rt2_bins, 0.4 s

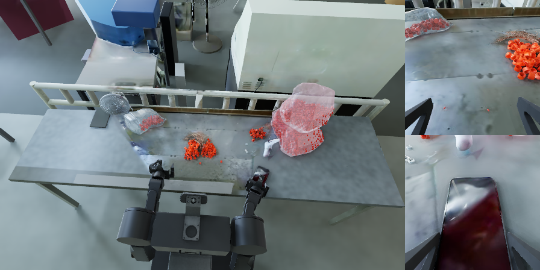R 386 -353 13, 77 -33 -54, -40 -92 0, 79. L 440 218 63, 92 -8 -38, -7 -100 3, 99. Camera -156 -38 1316, 55 3 -84, 7 -100 1

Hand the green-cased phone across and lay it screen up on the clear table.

0 128 132 156 128 129 128 81 133 111 132 132 130 90 2
